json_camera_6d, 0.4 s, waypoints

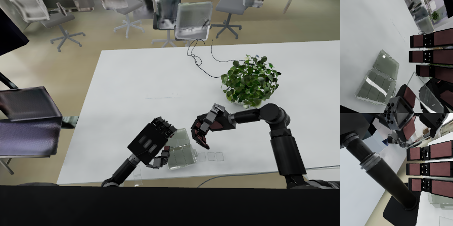R 125 115 738, -99 -3 -12, -10 75 65, 30, tips -23 93 159, -36 120 149, -40 142 127, -37 163 103. L -9 133 763, 94 19 28, -4 87 -49, 34, tips -23 -99 156, -24 -145 159, -38 -150 124, -39 -169 98. Base. Camera 933, -2 -57 -82
{"right": {"position": [0.125, 0.115, 0.738], "rotation": [-0.073, -0.655, 0.752, -0.099, 0.755, 0.648], "gripper": 0.030, "thumb": [-0.023, 0.093, 0.159], "index": [-0.036, 0.120, 0.149], "middle": [-0.040, 0.142, 0.127], "ring": [-0.037, 0.163, 0.103]}, "left": {"position": [-0.009, 0.133, 0.763], "rotation": [0.334, -0.450, -0.828, -0.035, 0.872, -0.488], "gripper": 0.034, "thumb": [-0.023, -0.099, 0.156], "index": [-0.024, -0.145, 0.159], "middle": [-0.038, -0.150, 0.124], "ring": [-0.039, -0.169, 0.098]}, "base": [0.000, 0.000, 0.000]}

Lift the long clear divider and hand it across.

{"right": {"position": [0.123, 0.115, 0.738], "rotation": [-0.069, -0.656, 0.752, -0.089, 0.755, 0.650], "gripper": 0.030, "thumb": [-0.024, 0.093, 0.159], "index": [-0.036, 0.120, 0.149], "middle": [-0.040, 0.142, 0.127], "ring": [-0.037, 0.162, 0.102]}, "left": {"position": [0.005, 0.130, 0.762], "rotation": [0.324, -0.425, -0.845, -0.086, 0.876, -0.474], "gripper": 0.033, "thumb": [-0.023, -0.099, 0.156], "index": [-0.023, -0.146, 0.160], "middle": [-0.038, -0.150, 0.124], "ring": [-0.039, -0.169, 0.098]}, "base": [0.000, 0.001, -0.001]}
